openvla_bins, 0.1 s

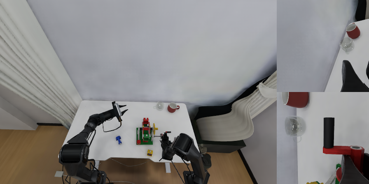R 218 374 981, 13 -18 98, 1 98 18, 19. L -93 118 851, 77 -25 59, 36 93 -8, 24. Camera 1103, 2 -66 -75

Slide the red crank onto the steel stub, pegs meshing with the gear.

127 128 128 128 128 128 0 128 128 128 128 128 128 63
